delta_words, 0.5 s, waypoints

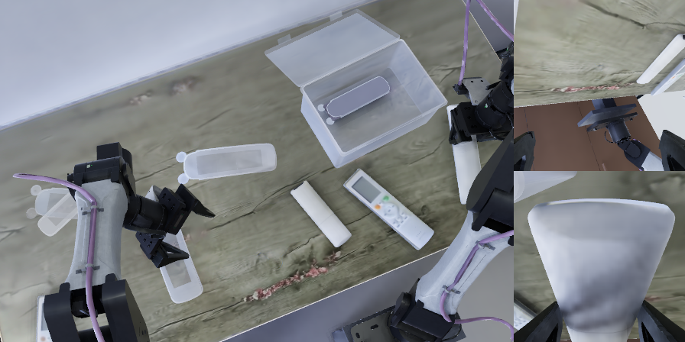R 414 955 388, -11 99 -9, 98 12 14, 51. L -110 921 188, 66 74 -11, 53 -36 77, 83. Camera 1047, 0 95 32, 100 0 0

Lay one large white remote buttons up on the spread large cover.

R left 54 up 59 near 21 tipaway 17 ccw 8 tipleft 7 close 3 L right 22 up 22 tipnear 7 ccw 8 tipright 12 open 1
